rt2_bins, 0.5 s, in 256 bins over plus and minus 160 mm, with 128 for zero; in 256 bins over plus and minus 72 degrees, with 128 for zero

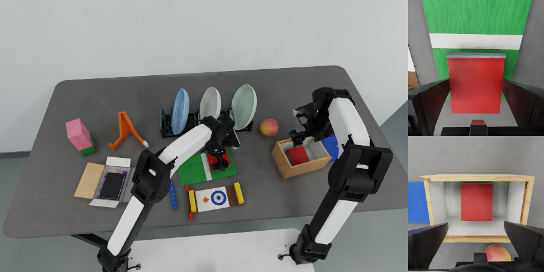R 354 -377 128, 0 0 -100, -21 98 0, 85. L 351 -51 41, 2 -14 -99, 98 18 -1, 70. Camera -85 25 878, 55 -3 -83, -6 -100 -1

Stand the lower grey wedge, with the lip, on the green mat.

0 127 128 100 128 128 127 7 129 127 122 129 126 129 95
